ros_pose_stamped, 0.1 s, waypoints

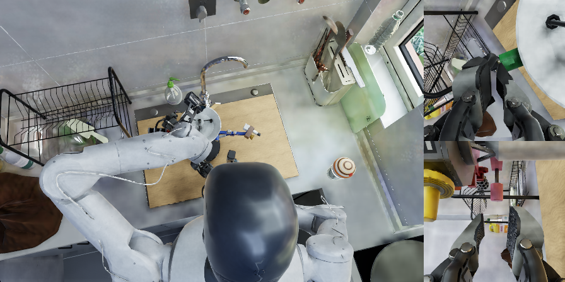R 355 129 145, 74 67 0, 0 1 -100, 25. L 443 203 288, 56 35 -75, -41 -68 -62, 0. Camera 50 48 1243, 32 1 -95, 1 -100 -1
right_pose: {position: {x: 0.3553, y: 0.1287, z: 0.1448}, orientation: {x: -0.644, y: 0.288, z: -0.285, w: 0.649}}
right_gripper: {position: 0.0250}
left_pose: {position: {x: 0.4434, y: 0.2032, z: 0.2884}, orientation: {x: -0.887, y: 0.298, z: -0.225, w: 0.271}}
left_gripper: {position: 0.0000}

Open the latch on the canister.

right_pose: {position: {x: 0.3548, y: 0.1281, z: 0.1446}, orientation: {x: -0.647, y: 0.289, z: -0.287, w: 0.645}}
right_gripper: {position: 0.0251}
left_pose: {position: {x: 0.4570, y: 0.2027, z: 0.2874}, orientation: {x: -0.890, y: 0.296, z: -0.220, w: 0.269}}
